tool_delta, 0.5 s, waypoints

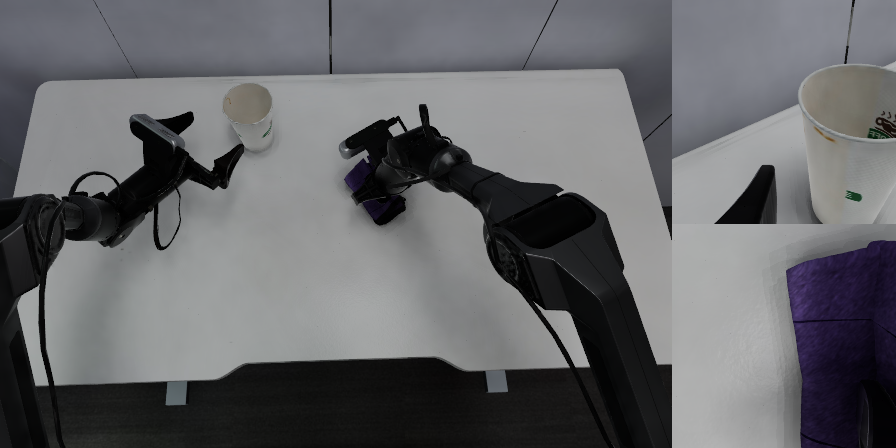R 82 825 393, -13 97 20, 84 0 54, 16. L -204 728 444, 56 25 79, 82 -2 -57, 99. Camera 858, 0 93 37, 100 0 0

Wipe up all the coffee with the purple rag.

R513528452500500499484 L500500500500500500501
